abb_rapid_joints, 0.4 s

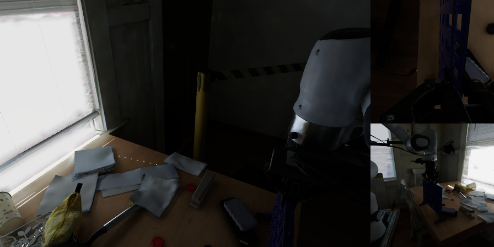R joints -6 -23 34 -150 15 129 87, 358 189 240, 0 -1 -100, 94 35 0, 18. Camera 286 593 643, 59 -62 -52, -72 -69 2
MoveAbsJ [-5.7,-23.2,34.0,-149.8,14.7,129.3,86.8], vmax, fine, tool0;
g_MoveTo 17.6;

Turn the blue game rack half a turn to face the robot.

MoveAbsJ [-5.2,-29.9,30.4,-143.3,14.8,116.3,85.7], vmax, fine, tool0;
g_MoveTo 0.0;
